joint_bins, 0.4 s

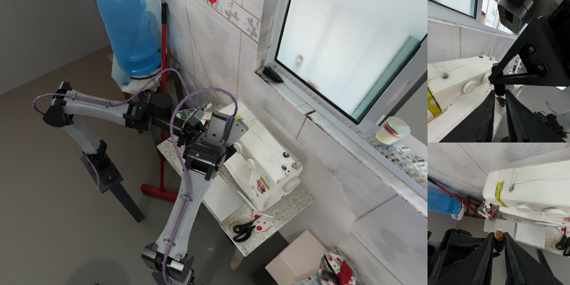R joints 30 92 112 -67 -8 30, 338 -79 369, 51 46 -72, 18 -88 -43, 16. L joints -42 84 68 7 20 -15, 316 -59 351, 46 -87 -16, -81 -49 32, 16. Camera 42 -423 1096, 32 41 -85, 78 -62 0

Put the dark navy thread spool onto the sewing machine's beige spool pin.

128 127 128 129 127 128 32 128 128 128 128 128 128 109
